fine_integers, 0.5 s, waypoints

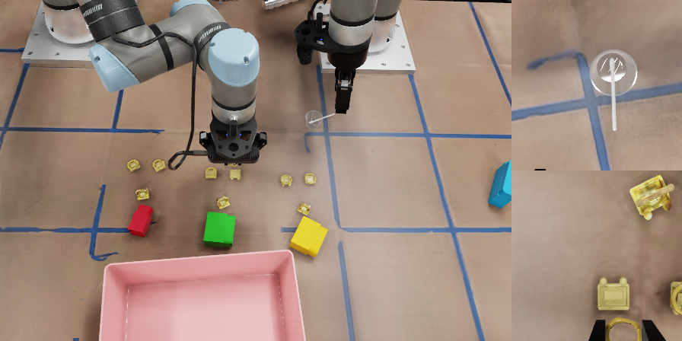R 406 23 37, 0 0 -100, 0 -100 0, 24. L 294 255 113, 3 15 -99, -98 18 0, 88. Camera 866 16 804, -49 6 -87, 2 100 6
40637,2257,3748,-31391,-17,75,2374,29371,25461,11298,-19278,23196,1437,8756

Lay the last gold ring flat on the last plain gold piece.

41333,2859,3560,-31395,-152,92,1475,29318,25444,11221,-19287,23217,1452,8760
